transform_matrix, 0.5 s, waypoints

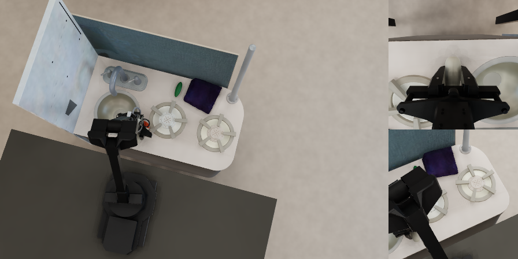R 207 34 44, -12 1 -99, 8 100 0, 23. Camera 39 -179 1296, 17 3 -98, 19 -98 1
matrix: -0.990 0.081 -0.117 0.207 0.080 0.997 0.013 0.034 0.117 0.004 -0.993 0.044; gripper: 0.023

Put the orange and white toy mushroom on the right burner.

matrix: -0.988 0.089 -0.123 0.210 0.088 0.996 0.008 0.027 0.123 -0.003 -0.992 0.062; gripper: 0.011
